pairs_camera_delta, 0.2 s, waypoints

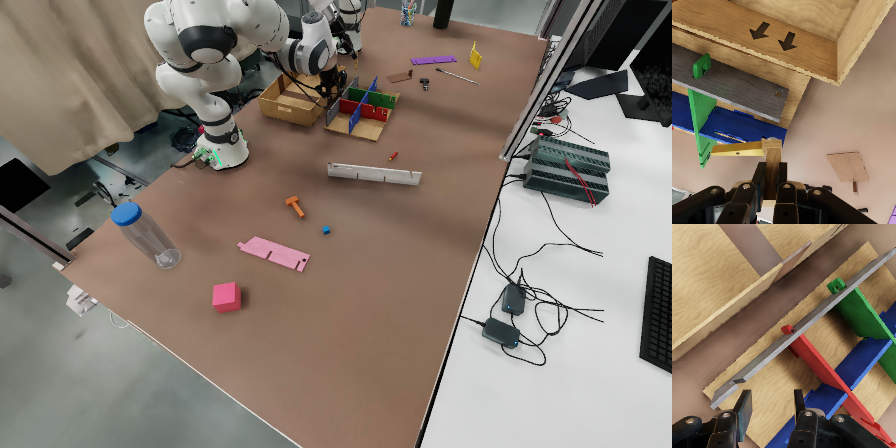R -3 -535 1273, 20 31 93, 85 -53 0, 40. L 85 -789 1423, 58 63 51, 11 -69 72, 14. Camera 858, -2 -59 -81

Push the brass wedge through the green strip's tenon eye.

R: position x=+0 y=+0 z=+0 grip=-1 | L: position x=-29 y=+36 z=+14 rotation rx=+10.6 ry=+9.6 rz=+11.9 grip=-14
